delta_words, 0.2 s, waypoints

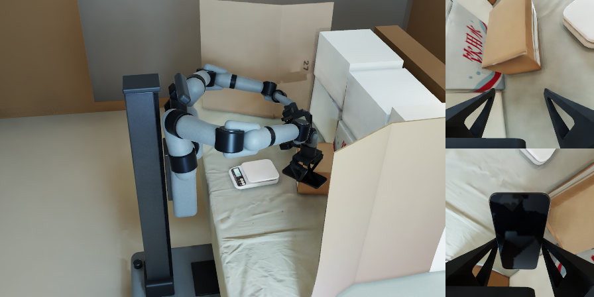R 300 1099 1439, -2 100 -2, 64 3 76, 77. L 335 1139 1777, 34 66 -67, -85 52 7, 89. Base. Camera 1242, 0 56 83, 100 0 0

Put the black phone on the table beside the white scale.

R left 21 down 3 near 46 tipaway 0 close 24 L right 0 tipaway 0 open 1 B500500500
